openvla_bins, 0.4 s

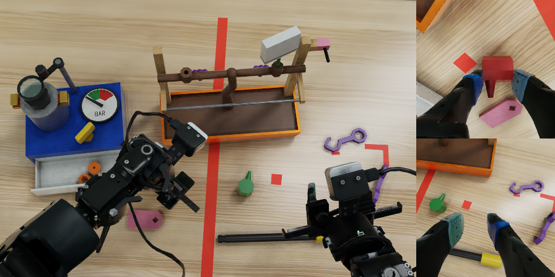R 172 71 781, -17 -50 85, 97 -22 7, 23. L -71 80 910, 9 23 97, 75 63 -22, 30. Camera 910, 0 -33 -94

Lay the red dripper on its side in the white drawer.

128 128 128 128 128 128 60 126 125 119 129 127 127 0
